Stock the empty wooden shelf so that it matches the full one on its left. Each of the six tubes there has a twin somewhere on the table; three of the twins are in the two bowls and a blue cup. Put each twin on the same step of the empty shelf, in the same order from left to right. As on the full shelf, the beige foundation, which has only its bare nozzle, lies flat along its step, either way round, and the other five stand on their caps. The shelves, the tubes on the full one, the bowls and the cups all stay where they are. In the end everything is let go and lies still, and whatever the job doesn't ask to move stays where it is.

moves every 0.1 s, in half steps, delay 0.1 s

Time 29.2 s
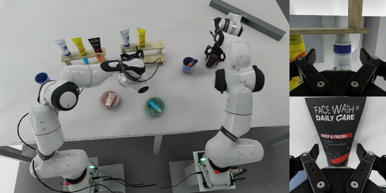C563 R614785456477592467582500443078e607696366 L472751466473509596404500473084e405683344

R500500502500496502460 L462470379484504501472
R500500502500498502460 L446480382474506501472
R500500502500498500460 L438484395474506503474
R500500502500500500460 L432486394473506507489
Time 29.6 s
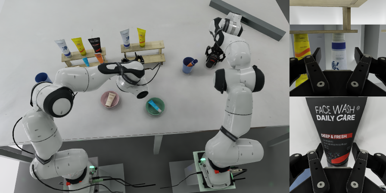C563 R614785456477592467583500444054e607696366 L472751452476521595403499476061e404673335

R500500502500500500460 L431492389469508510500
R500500502500500500460 L438494395473508509500
R500500502500500500460 L434494392474508511500
R500500502500500500460 L431498387472508511500
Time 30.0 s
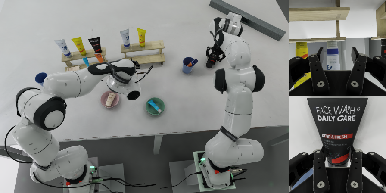C563 R614785456477592467583500444045e607696366 L468752441483538591402496483055e402663320

L434498394474506511500
R500490502 L428496393475506511500
R500480502 L425500392475508511500
R500476502 L425500400477506510500
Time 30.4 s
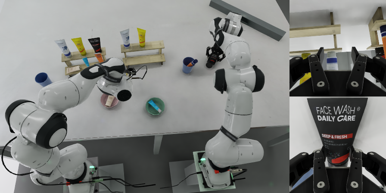C563 R614785456477592467583500444045e607696366 L464755429491554584400493493055e407657302

R500460500 L421500401477506510500
R502444498 L422502396475506509500
R501440494 L431502403479506506500
R503432493 L433502398478508504500
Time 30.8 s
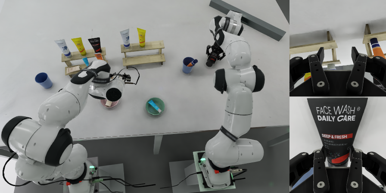C563 R614782457477592468583501444045e607696366 L457757417496567574401490503055e412655288

R504430491 L436504394476510500500
R506438491 L443502401480510500500
R506444491 L445502396477512496500
R506452491 L445502390477514494500
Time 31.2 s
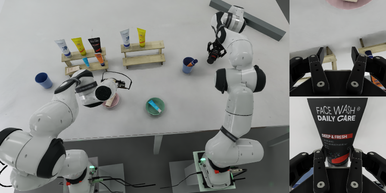C563 R613774457477592468584502445045e607695366 L451760406500577563401490512055e407654279

R506464491 L455496407483510495500
R504472491496504499490 L456498404480508493500
R504480491495504497490 L460498404480508491500
R504482491495504497490 L467496419484506493500
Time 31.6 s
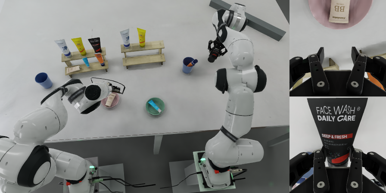C563 R614771458477592468584502446045e607694365 L446762397506584554403493522055e397654273

R504484491495504497490 L472504422486506490500
R504486491495504497490 L475512427488504490500e416518452
R505488493 L477518431488504490500e416518462
R505492495 L483520440490504492500
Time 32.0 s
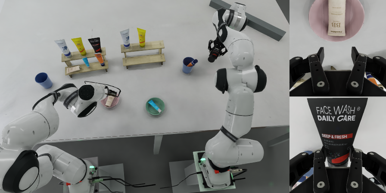C563 R613770457477592467583501445045e608694365 L442764390509588547404496526055e389655270

R506496497 L489518451493502493500
L492514459497502494500
L493512463
L494508469e456512484
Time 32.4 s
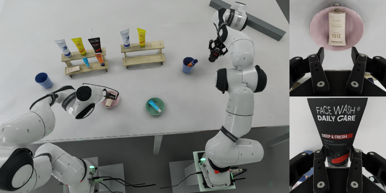C563 R614769456478592467583500444045e608694365 L441768387511590543404498528055e385655271

L495508472501500494500e457510489
L499510474500496490500
L505510473498496490500
L508508474500494490500
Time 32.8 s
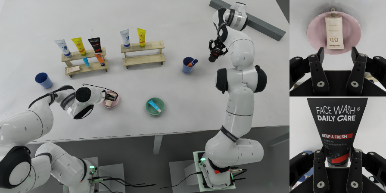C563 R614769456478592467583500444045e608694365 L439770386510590543405496530055e383655272

L506504477501494492500
L506502479501494492500
L504502479501494492500
L505502481501494492500
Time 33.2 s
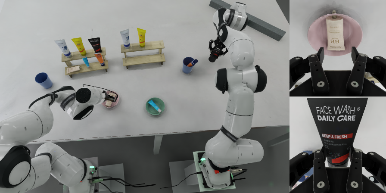C563 R614769456478592467583500444045e608694365 L440770385511590543405497531055e383655272

L505502481499494492500
L503500481499494492500
L501496486499496494500
L502492489
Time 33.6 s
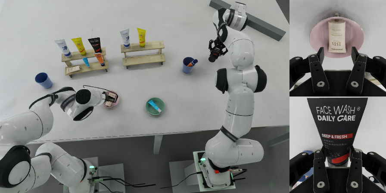C563 R614769456478592467583500444045e608694365 L440771384512590543404499529055e382655272

L501490492
L499490494
L497492496
L497496496
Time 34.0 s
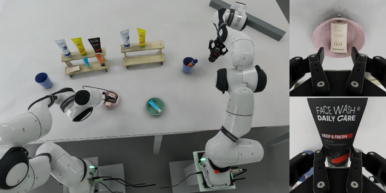C563 R614769456478592467583500444045e608694365 L441770383513589543404501528055e381656271

hold
hold
hold
hold
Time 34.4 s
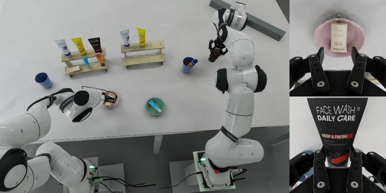C563 R614769456478592467583500444045e608694365 L440770383513589543404501528055e380656270

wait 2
L501500504
L501500504
L501500504
R488494502506500501490 L501514506
R477488506513498502490 L501530508
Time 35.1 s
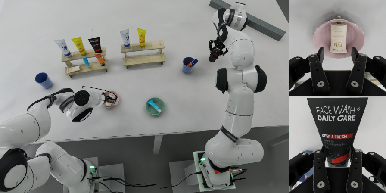C563 R614769456478592467583500444045e608693365 L440770382513589543404500528055e380656270

R453474513527494501490 L502546512
R433460514537490501490 L503564514
R416448509543486502490 L501570514
R409444500545484502490 L503570514
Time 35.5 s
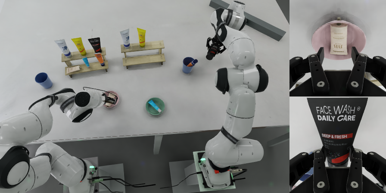C563 R608766461478595478584507446045e605687361 L440773383513589544404500529055e383655273

R429456491537488501490 L502558512
R435462489537488501490 L504550511
R438466497540488499490 L504542513
R453474500535490500490 L503534516
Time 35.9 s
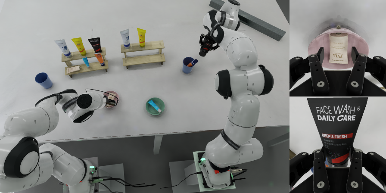C563 R595758463479598496587517454045e599673350 L440780383512589543404499529055e388654278

R445470502536488497490 L503532516
R440466507540488497490 L505530515
R454470506536490496490 L505526515
R448468505538488495490 L507524515
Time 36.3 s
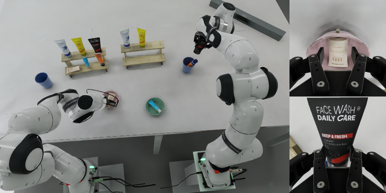C563 R585754466479597513589524462045e597666341 L440782383512589543404499529055e391654280

R443464508542488494490 L507520515
R457470508536490496490 L507518515e513500540
R450468507537490493490 L507518515e511500541
R447466510541490492490 L507518515
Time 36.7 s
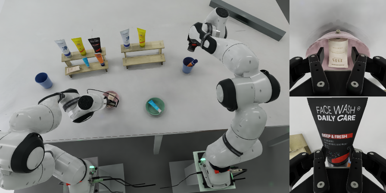C563 R575750468480594529592528472045e594662334 L440782383512589544404499529055e392654281

R461470509535492494490 L506520511
R453470509537490491490 L507518507498500498460
R448466514541490491490 L504514501498500498460
R462472513535494494490 L502506500500500500460
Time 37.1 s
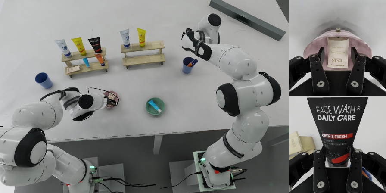C563 R565746470481587545594529483045e593660330 L441784385513589543404500528046e393654285

R452472513537494493490 L500500498500500500463
R446470516541496491490 L497498494500500500464
R462474513533498494490 L497498494500500500464
R453476513533498494490 L497498494500500500464
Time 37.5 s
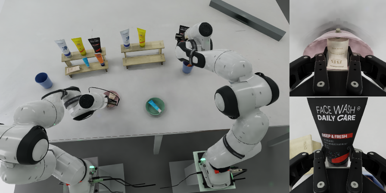C563 R555743473483578560596526494045e590659328 L441784385513589543404501528036e393654287

R453476519537498493490 L497498494
R448476526543498490490 L497490494
R442486529543498492490 L497482494
R456492528533498494490 L497482494
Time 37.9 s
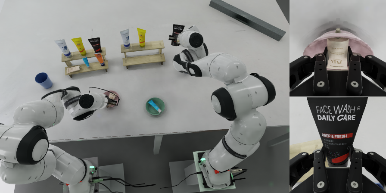C563 R546740474485567573598521501045e586660327 L441784385513589543404501528036e393654287

R453492533533498494490 L495470495
R448484538537498491490 L495458495
R442478541543498488490 L495442495e434506441
R434474540544496486490 L497430494e423510433
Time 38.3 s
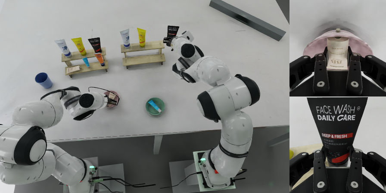C563 R538742475485557581598517506045e573664327 L441784385513590542404501527036e391654286

R433470543544498486490 L499424494
R435464546545498488490 L499422494
R440456548545498488490 L499428492
R441452545545498488490 L499436492
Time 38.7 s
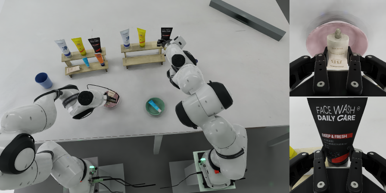C563 R530744477487545588599510509045e554675325 L441776386512590543404500527036e384655280

R442458541541498489490 L501446492
R441464535539498491490 L501452492
R448476530533498492490 L501462492
R456484524530496495490 L501468492
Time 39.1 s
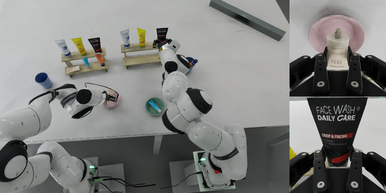C563 R524746480490534593599503510045e540688325 L441771386512589544404499527036e379656276

R465476521524496498490 L501474492
R471472518520496498490 L501476492
R476472514516496499490 L501478492
R476478513514496501490 L501478492e466510482
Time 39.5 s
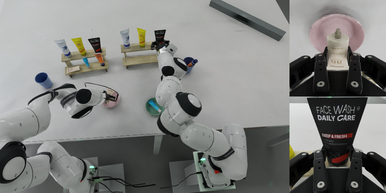C563 R522749482490529595599500510045e535697325 L441770386512589544404500527036e378656275

R477476510513496502490 L501478494e467510484
R477480510513498502490 L501482496
R477486510513498502490 L500488498
R477490510513498502490
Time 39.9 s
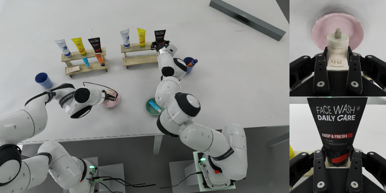C563 R522750482490528595599501510045e534698325 L441768385513589543404501528036e375657273

R477494510512496500490 L500504498
R477498508510496500490 L500508498
R477498508510496498490 L500508498
R477498508508498499490 L500508498
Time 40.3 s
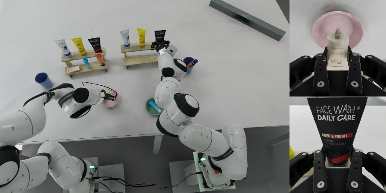C563 R522750482490527596599501510045e533700325 L441767385513589544404501528036e374658272

R477498508508498499490 L500508498
R477498508508498499490 L500506500
R477498508508498499490 L500504502
R477498508508498499490
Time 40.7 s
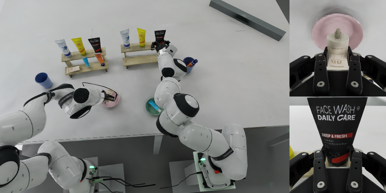C563 R522750482490527596599501510045e533700325 L440767384513589543404501528036e374658273

R477498508508498499490 L503502504
R477498508508498499490 L503502504
R477498508508498499490 L503502504
R477498508508498499490 L503502504
R477498508508498499490 L503502504
R477498508508498499490 L503502504
R477498508508498499490
R477498508508496499490
R477498508508496499490
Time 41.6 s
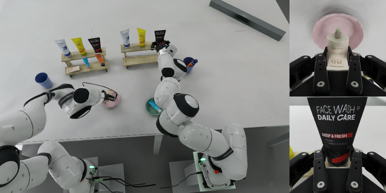C563 R522750482490527596599501510045e533700325 L441767384514589543404501528036e374657273

R477498508508496499490
R477498508508496499490
R477498508508496499490
R477498508508496499490 L498496502
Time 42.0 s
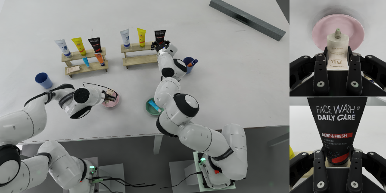C563 R522750482490527596599501510045e533700325 L441768384513589543404501528036e374657273

R477498508508496499490 L498496502
R477498508508496499540 L502496510500494500490
R477498508508498499540 L505494517498488500490
R478496504508498499540 L512492532496476499490
R480490502508498501536 L520492545493464497490
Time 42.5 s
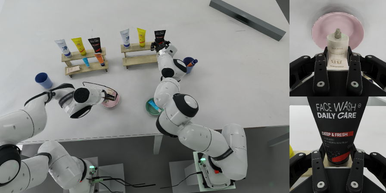C563 R522751482490527596599500510057e533701325 L441767386513589544403502526036e375657274

R485478495508498501524 L528494556491456497490
R490466488507498503512 L534496563491450497490
R492458477507498503500 L535496569491446496490
R497454470507498503500 L535496571491444496490
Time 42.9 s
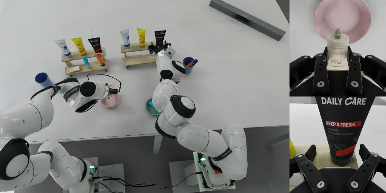C563 R520754482489526596599500511087e531704325 L444765393507590544400506505036e382655279

R503454459507500503500 L533496571491444496490
R507456450 L531494570493444497490
R511456437 L531492570495444497490
R513456428 L531492568497444496490
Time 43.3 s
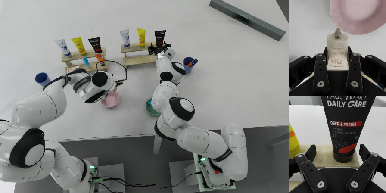C563 R519753478489525596599500512087e530704321 L449764403499591542403508478036e393654288

R525452414497500496500 L530492566497444494490
R537452404488498492500 L528492564497446494490
R538454416486498492500 L521492549497458496490
R550462430475494484470 L521492549500458498490
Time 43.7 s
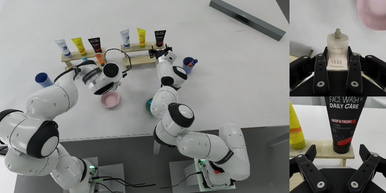C563 R521750469490525596599497511087e529700314 L453763413491591541412511454036e402655296

R561470444465492478470 L521490551499452496490
R573472452457490473472 L525488557501446496490
R573470454453486474487 L528486564503444495490
R570472451451482474500 L531488568505444495490
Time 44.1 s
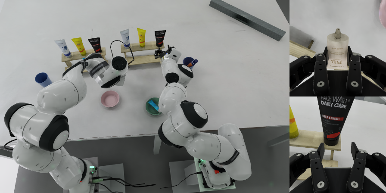C563 R530748464493539592598485514057e538684310 L457762421484590540424514436036e409657302

R565478445449480477500 L533490567505444495490
R561484442447476479500 L531490568506444497490
R556490441447474479500 L530488566508444497490
R552492442448472481500 L528488566508444497490
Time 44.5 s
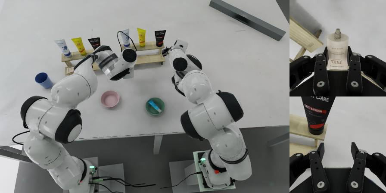C563 R542744460497559581594473522058e562664311 L461760431476589538444519419036e418661310

R551488446448470483500 L526486564509446496490
R552486450448468485500 L523486561509448496490
R552486452448466485500 L519486560510450498490
R553488454451466487500 L517486558510454498490
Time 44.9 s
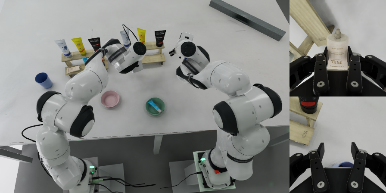C563 R552743455500577564587469538058e588655313 L466759439468588536466525409036e427667317

R553492456451464489500 L516484556512456498490
R551494458452464491500 L514486552512458498490
R549496458450464493500 L513486550510458498490
R547498459448464495500 L511486547510460498490
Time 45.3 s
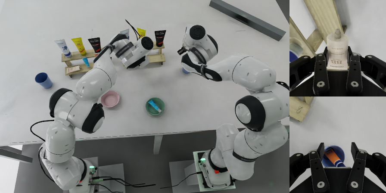C563 R563740450502589545578470555058e605654316 L470758447462586535484532406036e434674323

R545500459448464495500 L510484545510462498490
R540502462451466499500 L508488543510466498490
R536504463451468501500 L505492540510468500490
R531510468456470504500 L502510532508472501490
